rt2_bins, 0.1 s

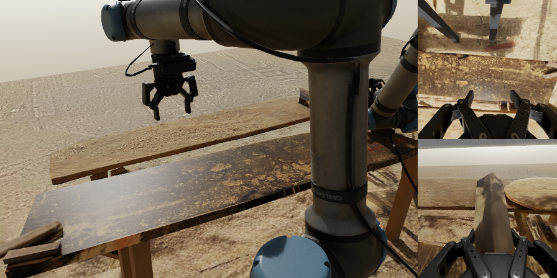R 658 -582 16, 75 2 -66, 3 -100 0, 81. L 551 254 240, -14 0 -99, -2 100 0, 88. Camera -284 599 654, 77 -42 -47, -48 -88 0

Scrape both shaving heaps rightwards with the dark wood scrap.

0 128 132 128 128 128 129 138 128 128 128 128 128 128 0
